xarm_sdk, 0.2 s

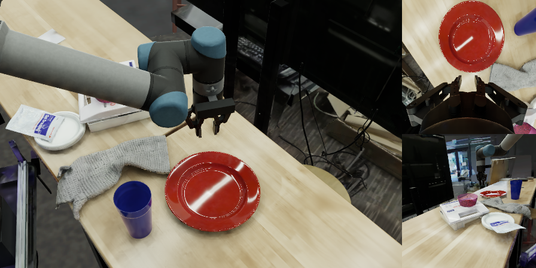R 645 27 135, 0 1 -100, -100 6 0, 36. Camera 418 -665 924, 19 64 -74, 96 -29 0
arm.set_servo_cartesian([645.1, 27.2, 134.7, 179.9, 0.3, -93.2])
arm.set_gripper_position(358)

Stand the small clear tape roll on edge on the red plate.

arm.set_servo_cartesian([695.6, 113.2, 91.4, 179.9, 0.3, -99.6])
arm.set_gripper_position(362)
